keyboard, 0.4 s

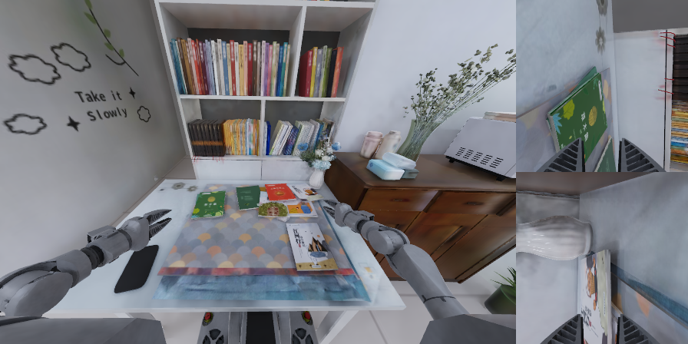R 387 536 603, -13 37 92, 5 93 -37, 29. L -365 459 432, 16 37 91, 7 -93 37, 30. Base. Camera 609, 1 49 87, 100 -2 0

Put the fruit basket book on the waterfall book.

R> d10 f4 w43 L> x1
